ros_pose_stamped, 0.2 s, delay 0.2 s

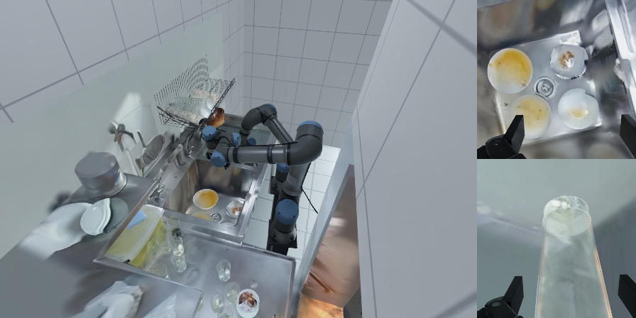R 238 -548 94, -31 65 -69, -91 -42 1, 88. L 402 -74 607, -9 -25 -96, -93 38 -1, 87. Camera 145 985 1604, 10 -75 -66, -99 -13 0
right_pose: {position: {x: 0.2380, y: -0.5485, z: 0.0945}, orientation: {x: -0.776, y: 0.496, z: 0.331, w: 0.208}}
right_gripper: {position: 0.0876}
left_pose: {position: {x: 0.4021, y: -0.0736, z: 0.6073}, orientation: {x: 0.552, y: -0.823, z: 0.078, w: 0.107}}
left_gripper: {position: 0.0873}

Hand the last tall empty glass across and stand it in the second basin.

right_pose: {position: {x: 0.2412, y: -0.5551, z: 0.1209}, orientation: {x: -0.776, y: 0.496, z: 0.329, w: 0.208}}
right_gripper: {position: 0.0874}
left_pose: {position: {x: 0.4019, y: -0.0739, z: 0.6071}, orientation: {x: 0.552, y: -0.823, z: 0.078, w: 0.107}}
left_gripper: {position: 0.0876}
